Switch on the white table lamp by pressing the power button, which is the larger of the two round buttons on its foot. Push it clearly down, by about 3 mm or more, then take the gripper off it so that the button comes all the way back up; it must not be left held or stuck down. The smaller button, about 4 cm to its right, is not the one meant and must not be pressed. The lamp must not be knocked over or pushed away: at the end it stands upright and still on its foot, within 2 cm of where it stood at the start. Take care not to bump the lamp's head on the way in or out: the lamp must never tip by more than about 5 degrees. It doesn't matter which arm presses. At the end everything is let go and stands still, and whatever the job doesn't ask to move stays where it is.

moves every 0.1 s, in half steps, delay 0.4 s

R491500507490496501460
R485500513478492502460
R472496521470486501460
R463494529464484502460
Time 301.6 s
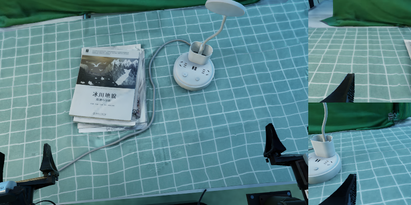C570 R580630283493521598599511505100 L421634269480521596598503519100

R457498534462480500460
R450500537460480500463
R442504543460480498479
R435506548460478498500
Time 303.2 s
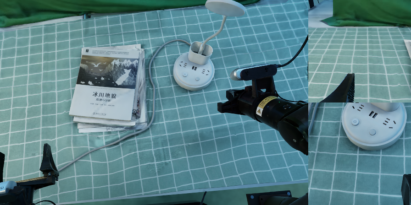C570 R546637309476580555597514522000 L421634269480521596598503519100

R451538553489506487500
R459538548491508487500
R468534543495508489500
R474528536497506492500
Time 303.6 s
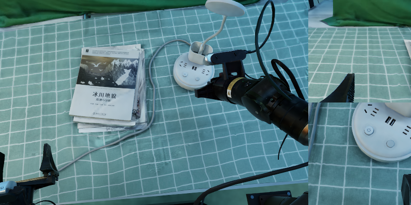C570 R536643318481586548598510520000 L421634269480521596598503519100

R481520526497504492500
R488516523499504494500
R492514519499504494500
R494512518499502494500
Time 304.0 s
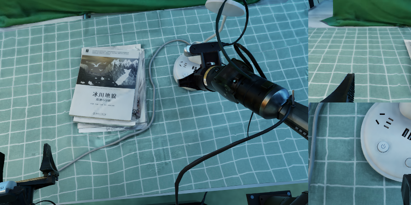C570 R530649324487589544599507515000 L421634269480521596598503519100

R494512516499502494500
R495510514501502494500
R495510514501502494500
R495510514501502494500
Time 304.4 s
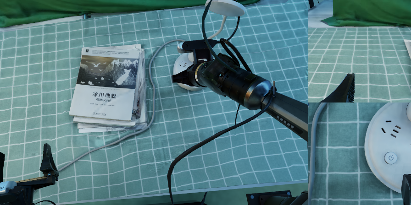C570 R527652328491590543599505512000 L421634269480521596598503519100

R497506512
R499502508
R502500504
hold
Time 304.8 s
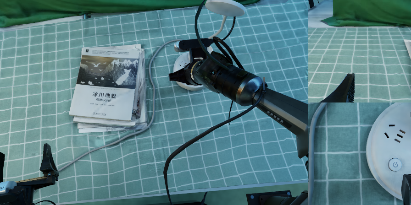C570 R526654330492590543599503511000 L421634269480521596598503519100

hold
hold
hold
hold
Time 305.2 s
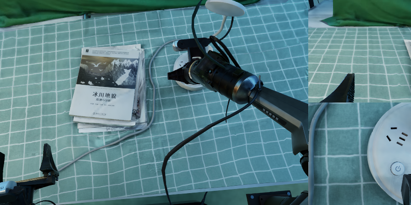C570 R525655331493590543599503510000 L421634269480521596598503519100

hold
hold
hold
R497502506
R497504512
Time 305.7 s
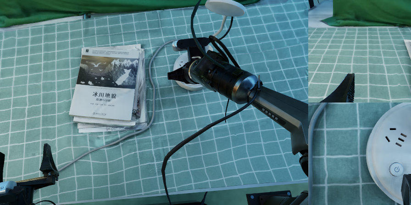C570 R525655331494590543599501510000 L421634269480521596598503519100

R497504510
R499508510
R499508512
R499506510
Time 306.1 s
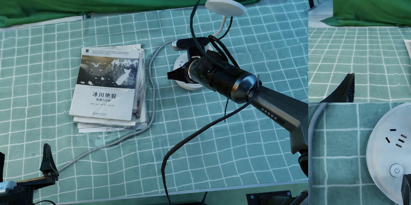C570 R525655331494590543599501511000 L421634269480521596598503519100

R499508510
R501510512
R501508510
R499508510
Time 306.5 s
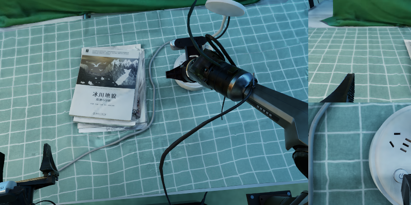C570 R524656333495590543599501511000 L421634269480521596598503519100

R499510510
R497506510
R499508510
R499512508
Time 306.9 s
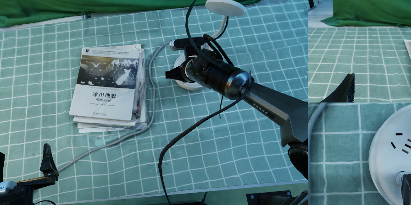C570 R524658333496591542599500510000 L421634269480521596598503519100

R502516504500500502500
R502518500
R504516498
R505518494496500502500
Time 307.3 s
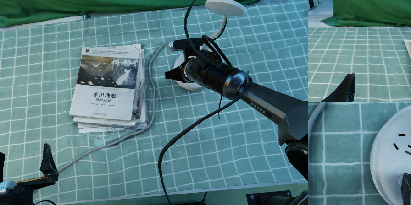C570 R524659334495590542599500511000 L421634269480521596598503519100

R505522492
R505522490494502501500
R500500500500500500500
hold
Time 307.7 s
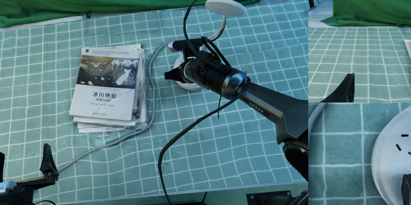C570 R524661334495590542599500511000 L421634269480521596598503519100

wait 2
R500480500
R500458500
R502434478500500500540
R504416458500500502540
R507412430500500504540
R509420406500500504540
R510448421498500502540
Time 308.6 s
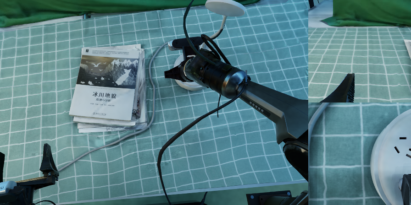C570 R524658334496591542599499511006 L421634269480521596598503519100

R507472444498502502539
R507486469500502502523
R506490476500502502508
R506488478
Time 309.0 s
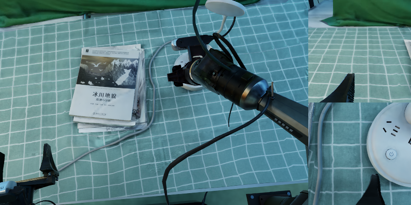C570 R525645324496590543599499512068 L421634269480521596598503519100

R506486478
R506488480
R505490486
R505494492
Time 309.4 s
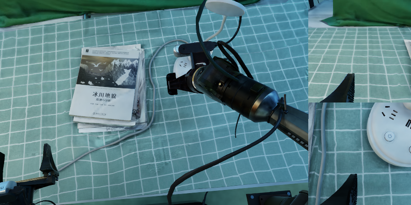C570 R526642319495591542599500511098 L421634269480521596598503519100

R504494496
R504494496
R504494496
R504494496
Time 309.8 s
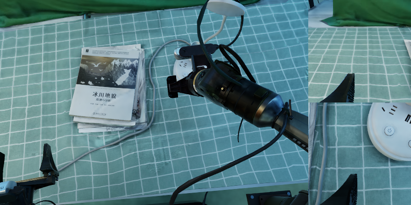C570 R526641316495591542599500511098 L421634269480521596598503519100

R504494496
R504496496
R502498498
hold
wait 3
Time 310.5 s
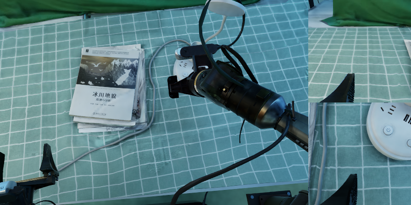C570 R526641316495590542599500511098 L421634269480521596598503519100

hold
hold
hold
hold
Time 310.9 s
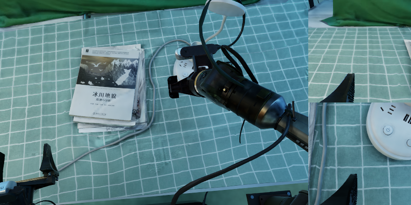C570 R526641316495590542599500511098 L421634269480521596598503519100

hold
hold
hold
hold
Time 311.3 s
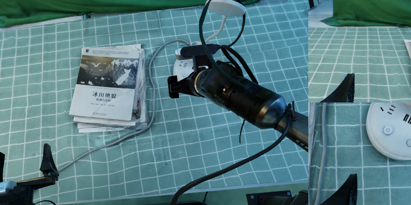C570 R526641316495590542599500511098 L421634269480521596598503519100

hold
hold
hold
hold
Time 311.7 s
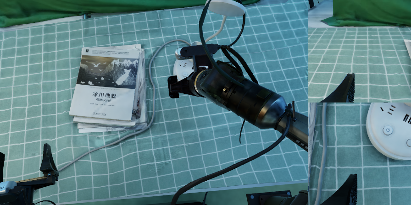C570 R526641316495590542599500511098 L421634269480521596598503519100

done
